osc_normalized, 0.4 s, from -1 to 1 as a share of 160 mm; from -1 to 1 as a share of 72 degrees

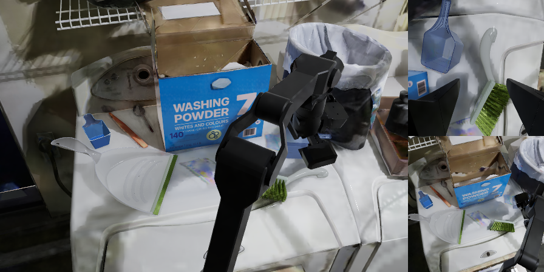R 308 -297 119, 21 -17 -96, -98 -4 -21, 59. Camera -249 49 681, 74 -15 -65, -20 -98 0

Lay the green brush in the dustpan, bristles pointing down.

[-0.023, -0.138, -0.234, 0.063, 0.049, -0.089, -0.40]
